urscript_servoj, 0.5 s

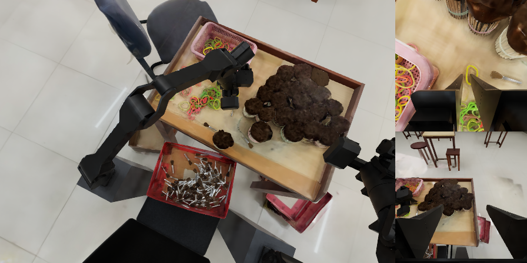R joints 1 69 74 -45 1 0, 349 -307 439, 76 -1 -65, 0 -100 1, 86. L joints -27 143 122 -49 9 37, 487 33 167, 22 -29 -93, -90 -43 -8, 13. Camera 106 10 921, 22 9 -97, 44 -90 1
servoj([0.0112, 1.2120, 1.2963, -0.7893, 0.0172, 0.0051]) # right
rq_move(0) # right
servoj([-0.4692, 2.4958, 2.1213, -0.8551, 0.1585, 0.6421]) # left
rq_move(216) # left

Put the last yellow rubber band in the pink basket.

servoj([-0.4699, 2.4937, 2.1078, -0.8418, 0.1588, 0.6415]) # left
rq_move(255) # left
